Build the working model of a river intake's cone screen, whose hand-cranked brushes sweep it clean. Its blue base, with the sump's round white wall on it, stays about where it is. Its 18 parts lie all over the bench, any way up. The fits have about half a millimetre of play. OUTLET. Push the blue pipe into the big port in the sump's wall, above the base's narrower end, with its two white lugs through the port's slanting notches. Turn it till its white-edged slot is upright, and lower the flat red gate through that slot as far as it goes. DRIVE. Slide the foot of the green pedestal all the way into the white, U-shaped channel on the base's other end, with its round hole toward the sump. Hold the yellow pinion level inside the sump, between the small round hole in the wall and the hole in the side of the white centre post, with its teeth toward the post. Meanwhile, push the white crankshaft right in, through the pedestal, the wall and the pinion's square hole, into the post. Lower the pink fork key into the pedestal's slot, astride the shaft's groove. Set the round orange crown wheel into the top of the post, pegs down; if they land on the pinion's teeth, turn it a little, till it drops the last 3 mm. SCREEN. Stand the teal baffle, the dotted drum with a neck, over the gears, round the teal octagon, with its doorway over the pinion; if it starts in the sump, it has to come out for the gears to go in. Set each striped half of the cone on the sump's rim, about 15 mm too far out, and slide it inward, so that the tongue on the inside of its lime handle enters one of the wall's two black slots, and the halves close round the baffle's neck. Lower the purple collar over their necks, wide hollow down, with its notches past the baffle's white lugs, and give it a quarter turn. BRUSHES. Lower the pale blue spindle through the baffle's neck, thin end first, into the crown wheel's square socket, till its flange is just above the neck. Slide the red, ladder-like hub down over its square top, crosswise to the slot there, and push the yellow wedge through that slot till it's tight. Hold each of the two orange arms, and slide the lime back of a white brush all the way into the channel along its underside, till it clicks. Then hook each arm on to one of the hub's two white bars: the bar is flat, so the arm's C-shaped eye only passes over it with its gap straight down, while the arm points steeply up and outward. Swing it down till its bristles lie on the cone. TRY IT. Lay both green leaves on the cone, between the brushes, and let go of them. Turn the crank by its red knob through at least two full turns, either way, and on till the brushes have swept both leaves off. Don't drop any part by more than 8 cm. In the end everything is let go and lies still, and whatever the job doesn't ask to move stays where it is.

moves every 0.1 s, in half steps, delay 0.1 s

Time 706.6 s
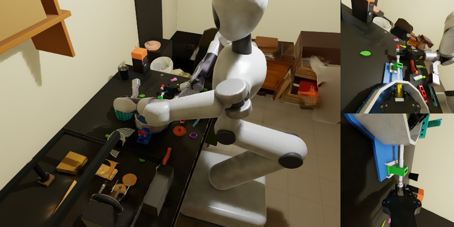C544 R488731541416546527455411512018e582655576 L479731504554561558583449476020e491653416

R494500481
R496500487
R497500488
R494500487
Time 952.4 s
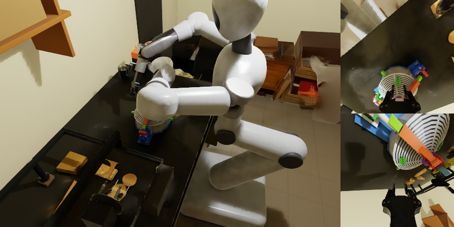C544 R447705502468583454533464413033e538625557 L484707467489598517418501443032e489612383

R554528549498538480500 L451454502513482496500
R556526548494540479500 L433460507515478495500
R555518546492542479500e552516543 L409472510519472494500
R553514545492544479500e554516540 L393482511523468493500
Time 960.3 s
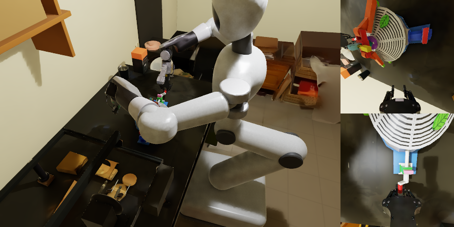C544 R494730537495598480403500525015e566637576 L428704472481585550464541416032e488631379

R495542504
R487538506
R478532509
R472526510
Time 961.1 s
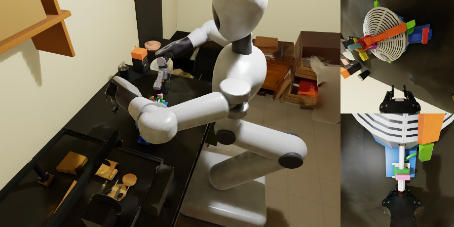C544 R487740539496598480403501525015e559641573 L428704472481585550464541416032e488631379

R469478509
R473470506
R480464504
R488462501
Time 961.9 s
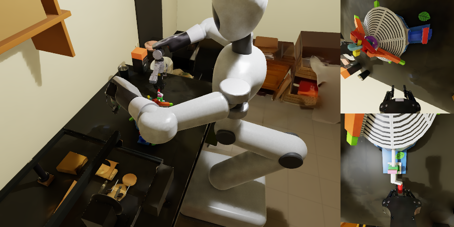C544 R483729540495598480403500525015e558637573 L428704472481585550464541416032e488631379

R527484492
R529490491
R531502493
R529510493
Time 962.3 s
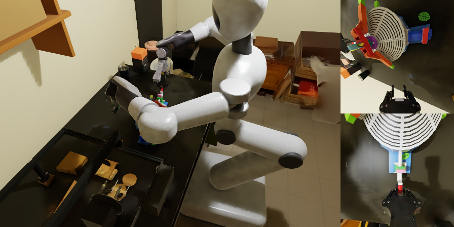C544 R489726539495598480403500525015e563635575 L428704472481585550464541416032e488631379

R527520494
R527530494
R520538496
R513544500
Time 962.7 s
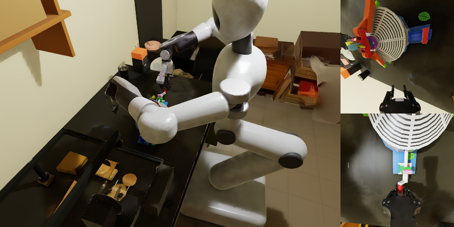C544 R493729537495598480403500525015e566636576 L428704472481585550464541416032e488631379

R499542502
R489538505
R479532508
R474528510
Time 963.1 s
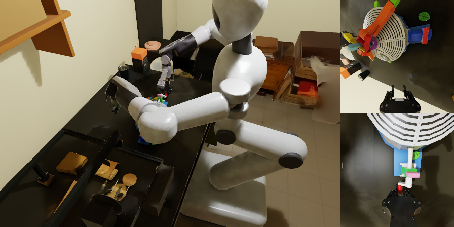C544 R494736537496598480403501525015e565639576 L428704472481585550464541416032e488631379

R468520512
R465512510
R465500510
R465492510e482510489
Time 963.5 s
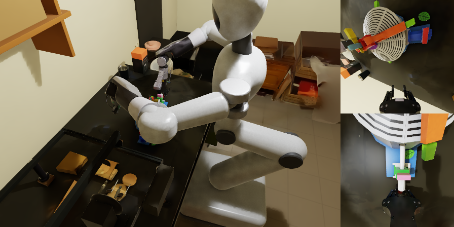C544 R487740539495598480403501525015e559641573 L428704472481585550464541416032e488631379

R469480509e487506491
R473474506
R480476504
R486478502
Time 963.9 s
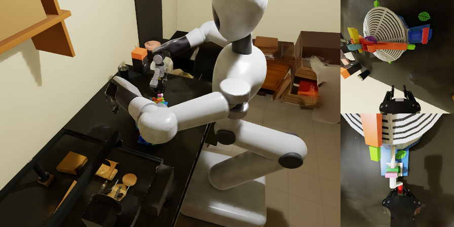C544 R482737541496598480403501525015e557642571 L428704472481585550464541416032e488631379

R494488502
R496496501
hold
hold
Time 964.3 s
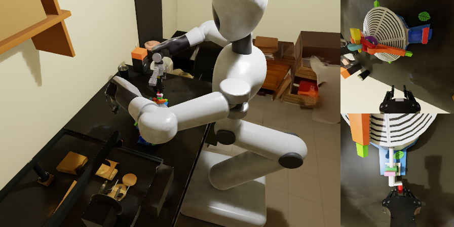C544 R481735541495598480403500525015e556641571 L428704472481585550464541416032e488631379

R498500501500500500516
R498500501500500500516
R498500501500500500511
hold
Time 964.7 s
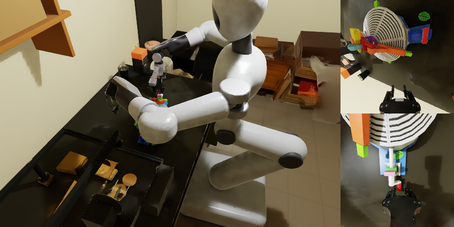C544 R481734541495598480403500525028e556641571 L428704472481585550464541416032e488631379

R501482504
R502464508
R502436514
R503420518
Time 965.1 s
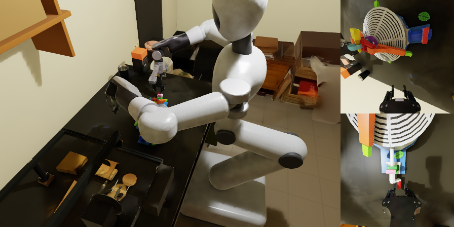C544 R482730542496598480403501525030e557639572 L428704472481585550464541416032e488631379

R499416519
R499420519
R500438515
R499456511
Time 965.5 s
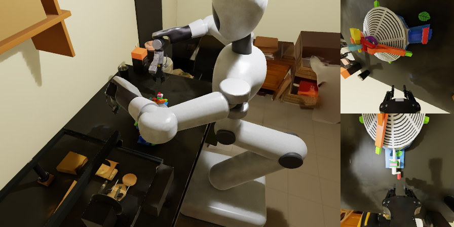C544 R482714545496598480403501525030e561632574 L428704472481585550464541416032e488631379

R499480504e502476501
R499494502e500482500
hold
hold
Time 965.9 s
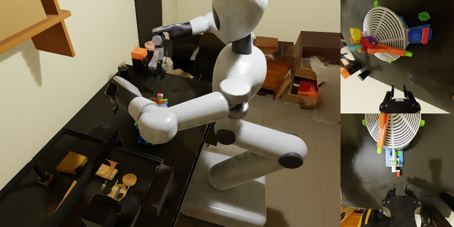C544 R482710546495598480403500525030e561629575 L428704472481585550464541416032e488631379

hold
hold
hold
hold
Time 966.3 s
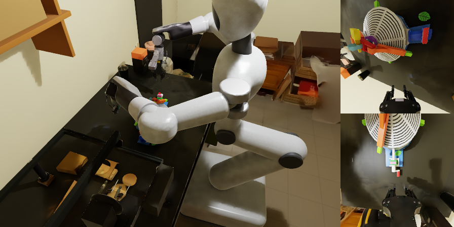C544 R482710546495598480403500525030e561629575 L428704472481585550464541416032e488631379

hold
hold
hold
hold
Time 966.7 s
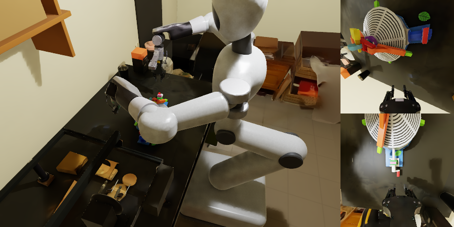C544 R482710546495598480403500525030e561629575 L428704472481585550464541416032e488631379

hold
hold
hold
hold
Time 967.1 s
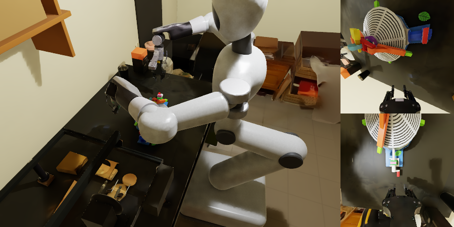C544 R482710546495598480403500525030e561629575 L428704472481585550464541416032e488631379

done
